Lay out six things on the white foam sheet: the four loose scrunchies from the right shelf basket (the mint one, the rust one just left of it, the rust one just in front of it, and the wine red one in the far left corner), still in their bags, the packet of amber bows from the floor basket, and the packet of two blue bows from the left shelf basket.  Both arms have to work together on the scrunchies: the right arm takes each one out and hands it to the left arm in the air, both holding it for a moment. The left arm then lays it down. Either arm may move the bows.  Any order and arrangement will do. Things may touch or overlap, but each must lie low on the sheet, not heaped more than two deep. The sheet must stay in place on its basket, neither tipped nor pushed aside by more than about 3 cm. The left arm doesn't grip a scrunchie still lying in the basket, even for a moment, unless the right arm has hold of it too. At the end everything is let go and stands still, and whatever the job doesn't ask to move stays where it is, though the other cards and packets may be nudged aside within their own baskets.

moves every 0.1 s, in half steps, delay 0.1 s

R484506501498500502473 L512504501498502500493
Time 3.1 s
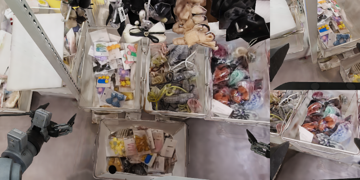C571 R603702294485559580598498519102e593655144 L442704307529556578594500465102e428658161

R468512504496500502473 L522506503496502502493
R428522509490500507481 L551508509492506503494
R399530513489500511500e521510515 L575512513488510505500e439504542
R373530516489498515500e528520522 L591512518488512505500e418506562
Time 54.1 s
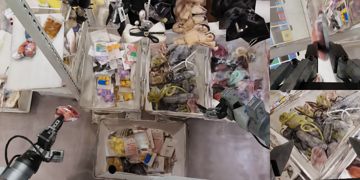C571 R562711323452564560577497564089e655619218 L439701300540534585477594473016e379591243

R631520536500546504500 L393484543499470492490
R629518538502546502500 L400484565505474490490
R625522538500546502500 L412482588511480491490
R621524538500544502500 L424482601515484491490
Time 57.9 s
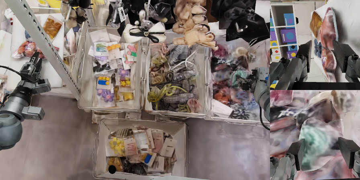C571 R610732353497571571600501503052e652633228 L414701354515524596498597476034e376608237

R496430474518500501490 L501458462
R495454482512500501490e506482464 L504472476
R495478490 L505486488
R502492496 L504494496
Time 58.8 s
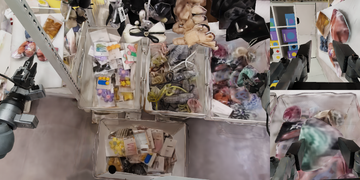C571 R610719349497562578600501503052e654626219 L414694347516525596497597475034e378595239

hold
hold
R482498495500494498490 L495500484502500500512
R465496490502488496490 L490498469502500500512
R426494479504474494490 L477504429498500500508
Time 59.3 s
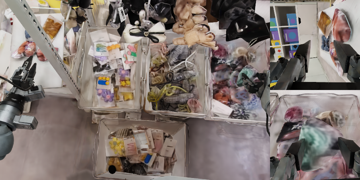C571 R607717348495561579600499507052e654626219 L413693345516523596498597477044e379593239

R400492471503464492490 L471500400
R377492462503460490490 L484514383492504503500
R371488462505458488490 L504518379490506505500
R361488461505456490490 L537526385489512509500
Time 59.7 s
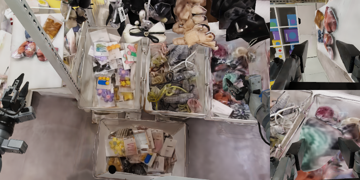C571 R584715341478559577593490535052e654627220 L410692323518525595495597476045e381585242

R365486463507456489490 L565534392485516511500
R365484463507454489490e493534512 L584534406487520509500
R367484463505454490490e491542515 L597532417489524509500
R369484464505458492490 L610530443497530510500
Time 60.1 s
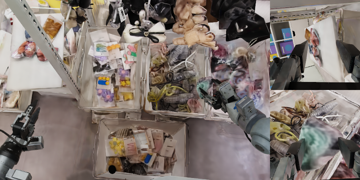C571 R560713333461559571578480560052e653632223 L424698306528533590484594470045e382585244

R369484464507458489490 L622526462503536508500
R367482463507456489490 L625520482509538507500
R367480463507454489490 L624518490511540509500
R369480464507456488490 L612506503511546513500
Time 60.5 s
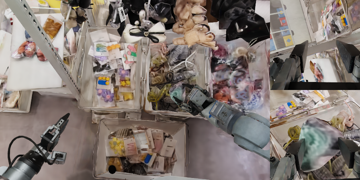C571 R533710325445559558553471580052e649640231 L449703298549534580470593479045e379592244

R370480466507456488490e459556573 L599496512513548519500
R367480465507454489490e451554581 L584484523516552525500
R372480470507458489490 L578476529516556529500
R392486477505464490490 L566470536518554529500
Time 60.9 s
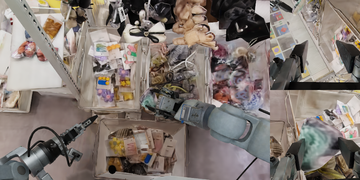C571 R506707316434562541522463590052e641650246 L470703299571538560452588502045e379593245

R408488478505468492490 L564470534518550527500
R447494491504482494490 L546478527513534519500
R474498496502490496490 L532480522511522511500
R494502500 L517492511504510506500
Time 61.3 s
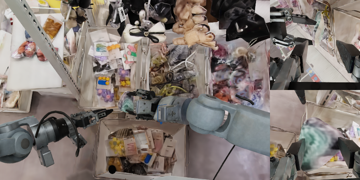C571 R490705311430565530502460592052e632653260 L482698304580546539442577528045e381587246

L505496508
hold
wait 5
L511506507
L523512515
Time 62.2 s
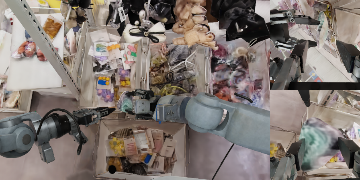C571 R490705311430565530501460591052e632653261 L483698305580547538442576529045e381589245

L537520522498500496500
L544528529
L532520526
L519508521
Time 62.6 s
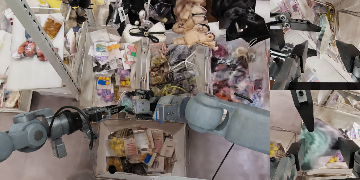C571 R490705311430565530501460591052e632653261 L491702309580546537443577528045e377604241

L507504512500498500460
L500500506500498498460
L496500504500500500466
L498500502500500500486
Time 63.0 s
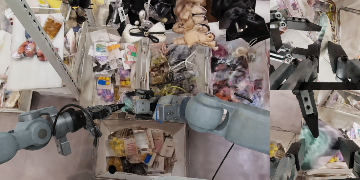C571 R490705311430565530501460591052e632653262 L492703310580546538443577527012e376611238

L500500502500500500491
L500498502500500500491
L500498502502500500491
hold
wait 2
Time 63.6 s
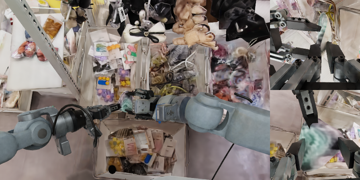C571 R490705311430565530501459591052e632653262 L492703310580546538443577528010e376611238

hold
R500502500500500500522
R500502500500500500522
R500502500500500500518
R500500500500500500505
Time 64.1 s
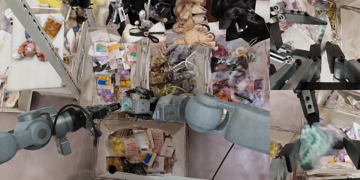C571 R490705311430565530501460591070e632653261 L492703311580545539443577528010e376611238

hold
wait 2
R508492497 L494498496
R516486495 L488496493
R538478501500508502500 L465496480496490494491
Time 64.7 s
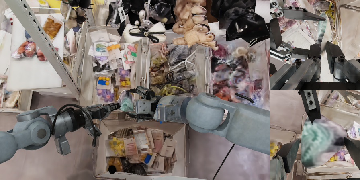C571 R492705311431566529501460592072e634651259 L491702311580545539443577529010e377606240

R559476510500514504500 L446496471491480489491
R584490531498524506500 L425512457487464483491
R599504546497534508500 L413516454484450477491
R612514557494540506500 L404524444480446473491
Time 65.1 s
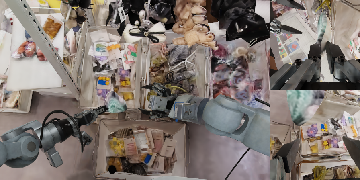C571 R508703318434563541519461590072e642647248 L476701306573536557450586510010e379596245

R612518559495542508500 L400522448480446473491
R615520567497542508500 L391518461480448477491
R618524564494542506500 L386510475485450483491
R619522566494544506500 L377498490487454489492
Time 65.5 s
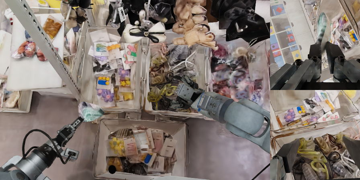C571 R529706329444562555544466583072e647644236 L457703300556532577467593485009e379595245

R617520566497544508500 L370488501487458491492
R617522566497542508500 L379486522491462493492
R621524566494542506500 L392488537496462494492
R621522566494542506500 L419490571502466494492
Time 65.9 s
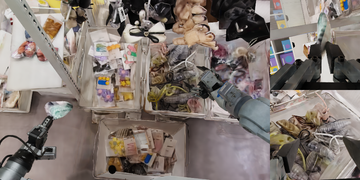C571 R556711345462562569572474564072e649642230 L428700304528535589483593468009e381589246

R619520566496542506500 L440494598506468494492
R617524568494544504500 L456494621511470491492
R611528571492544505500e483538513 L464494629513472491492
R585536573486542501500e470554538 L470492616514476495492
